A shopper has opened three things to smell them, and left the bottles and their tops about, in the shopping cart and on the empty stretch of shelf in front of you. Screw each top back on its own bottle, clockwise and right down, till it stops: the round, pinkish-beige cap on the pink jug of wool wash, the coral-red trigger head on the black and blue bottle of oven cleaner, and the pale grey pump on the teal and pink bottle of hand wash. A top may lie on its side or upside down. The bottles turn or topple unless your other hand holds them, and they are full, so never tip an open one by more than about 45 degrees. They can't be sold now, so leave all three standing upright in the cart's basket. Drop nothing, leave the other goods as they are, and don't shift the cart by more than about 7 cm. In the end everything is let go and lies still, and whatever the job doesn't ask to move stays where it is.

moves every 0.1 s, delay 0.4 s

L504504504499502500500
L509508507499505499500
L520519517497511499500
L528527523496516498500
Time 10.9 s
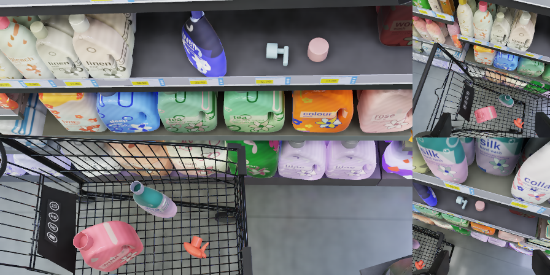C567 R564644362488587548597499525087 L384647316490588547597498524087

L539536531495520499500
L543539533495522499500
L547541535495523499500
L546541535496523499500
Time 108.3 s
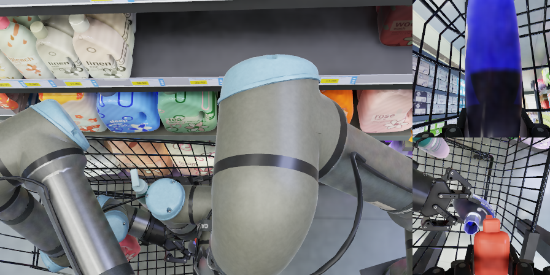C567 R466797310511599500598489519035 L464844310585545473532497595053

L500503501
L500500500
L500500500
hold
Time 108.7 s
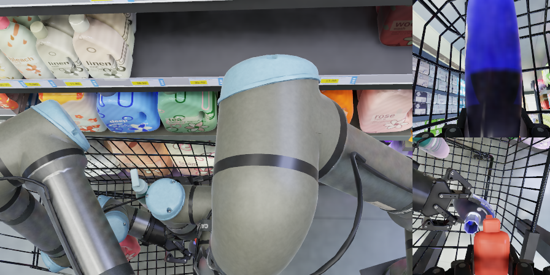C567 R466797310511599500598489519035 L465845310585545473532497595053

hold
hold
R497504500
R494507500
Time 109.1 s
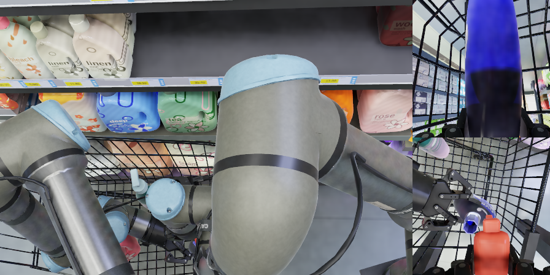C567 R466797310511599500598489519035 L465845310585545473532497595053

R487514500
R482518501500501500490
R484520501
R489518500
R496514500
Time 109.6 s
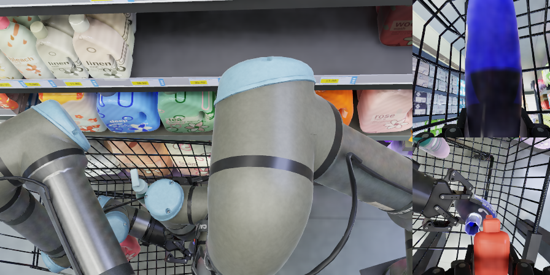C567 R463800310511599500598489519035 L465845310585545473532496595053

R497512499
R499511499
R500512499
R500512500
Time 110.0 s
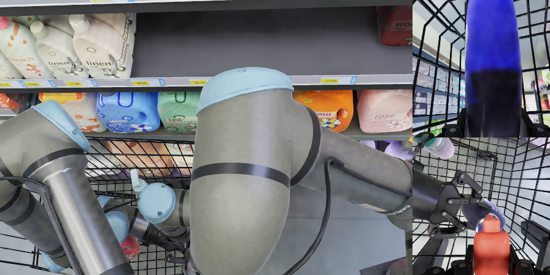C567 R460806310512599500598489518035 L465845310585545473532496595053

R500512500
R500512500
R500513500
R501513500
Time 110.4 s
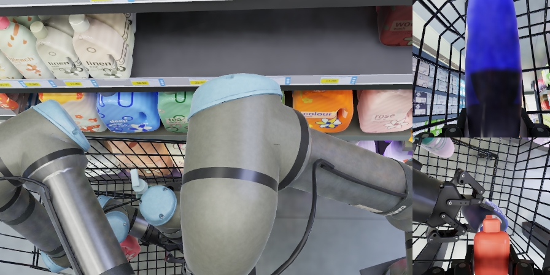C567 R460811310512599500598489518035 L465845310585545473532496595053

R501514500
R501511500
R500508500
R500503500
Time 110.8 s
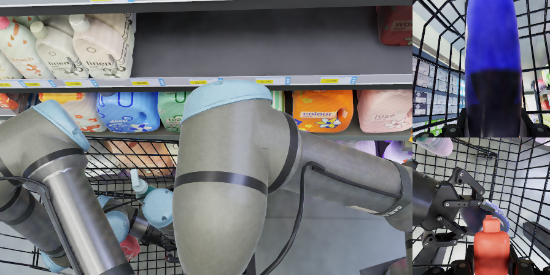C567 R460815310511599500598489518035 L465845310585545473532496595053

hold
hold
hold
hold
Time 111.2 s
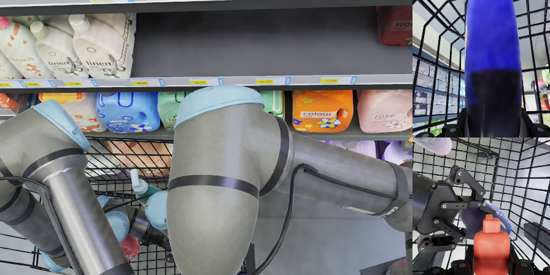C567 R461818310511599500598489518035 L465845310585545473532496595053

R500501500
R500502500501505500490
R500502500501510500490
R500502500502518500490
R499502500502522500490
R499502500502521500490
R500502500502517500490
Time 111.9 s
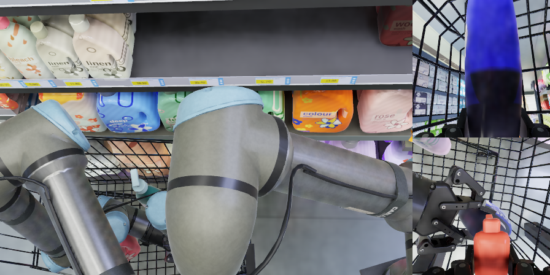C567 R461818310511599500599489513035 L465845310585545473532496595053

R501501500502514500490
R501501500502514500490
R501501500502514499490
R501501499502515499490
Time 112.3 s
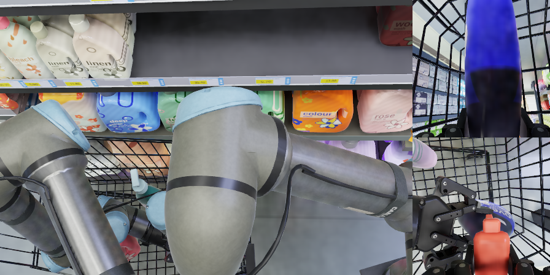C567 R460819310511599500598489486035 L465845310585545473532496595053

R501501500502515500490
R500501500502514500490
R500502500501514500490
R500502500501514500490
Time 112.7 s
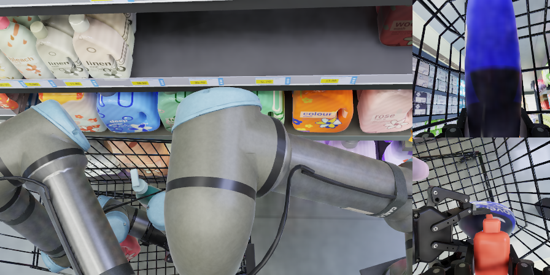C567 R461819310512599500594489467035 L465845310585545473532496595053

R500502500501515500490
R500501500502514500490
R500501500502515500490
R500501500502514500490
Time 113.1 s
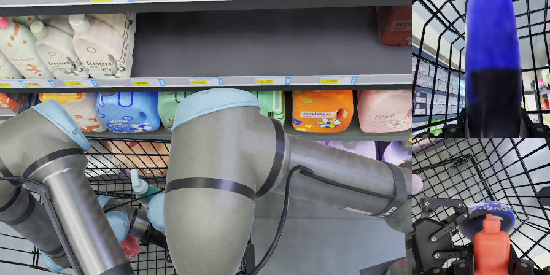C567 R461820310512599500588490453035 L465845310585545473532496595053

R500502500502515500490
R500502500502514500490
R500502500502518500490
R500502500502522500490
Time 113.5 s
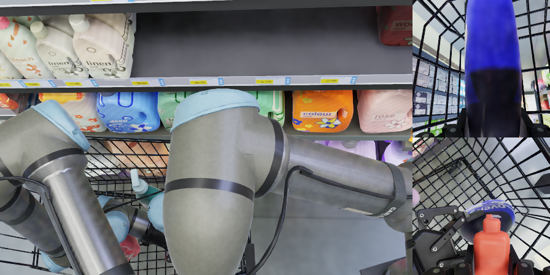C567 R461820310511599500576491436035 L465845310585545473532496595053

R500501500503525500490
R500501500503525500490
R500503500504534500490
R499503500504533500490
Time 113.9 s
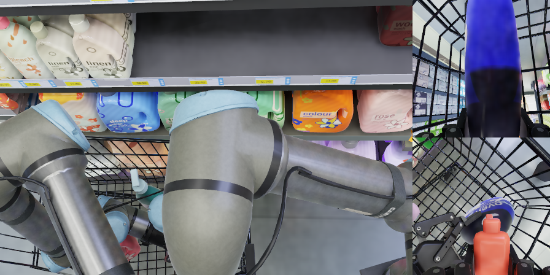C567 R461820310511599500563493423035 L465845310585545473532496595053

R500502500502516499490
R500503500503521499490
R501501500502515500490
R499503500503522500490
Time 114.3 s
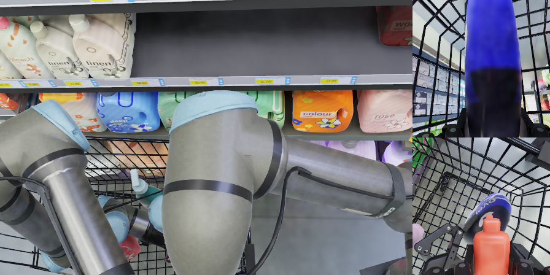C567 R461821310511599500539495408035 L465845310585545473532496595053

R501502500502515500490
R499503500503525500490
R501501500502516499490
R499503500503523500490
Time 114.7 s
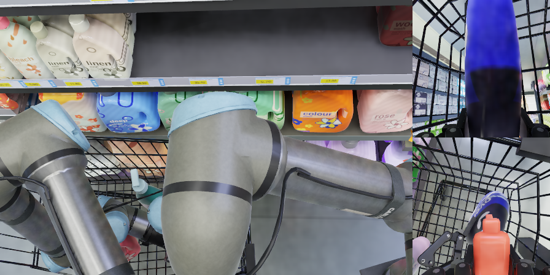C567 R461821310511599500523497403035 L465845310585545473532496595053

R501501500502514500490
R500502500503521500490
R501501500502516500490
R499502501503525500490
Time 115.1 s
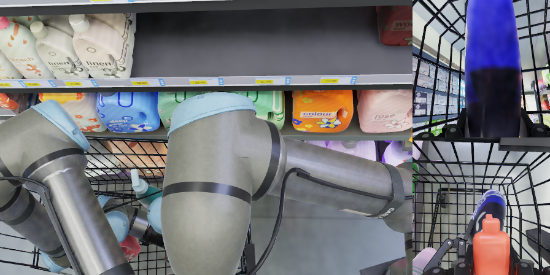C567 R461821310511599500508499400035 L465845310585545473532496595053

R501501500501514500490
R500503500502522500490
R501502500502516500490
R499503500503527500490
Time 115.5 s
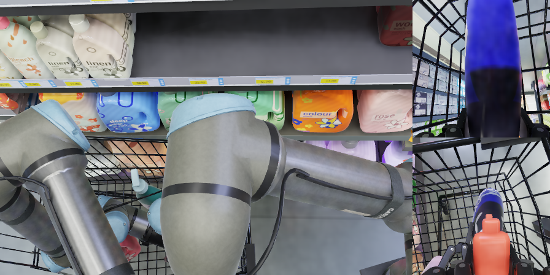C567 R461821310511599500486502401035 L465845310585545473532496595053

R501502501503523500490
R499503501503525500490
R500500500500500500490
R500500500500500500490
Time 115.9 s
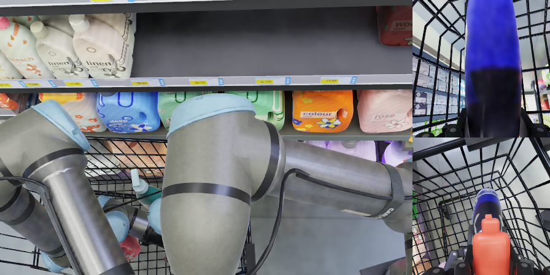C567 R461821310511599500467504406036 L465845310585545473532496595053

R502498499498486500463
R502498499499497500464
R501498500500504500464
R500499500501508500464
